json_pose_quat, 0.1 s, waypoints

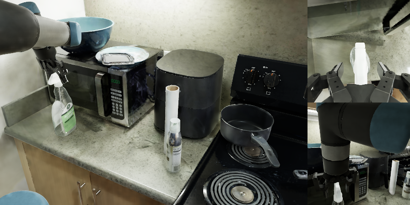R 531 370 185, 25 -5 -97, -18 -98 0, 66. Camera -247 -422 648, 79 37 -48, 43 -90 0
{"arm": {"position": [0.531, 0.370, 0.185], "rotation": [0.012, 0.988, -0.088, 0.128], "gripper": 0.066}}

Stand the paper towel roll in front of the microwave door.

{"arm": {"position": [0.534, 0.344, 0.247], "rotation": [0.012, 0.988, -0.088, 0.129]}}
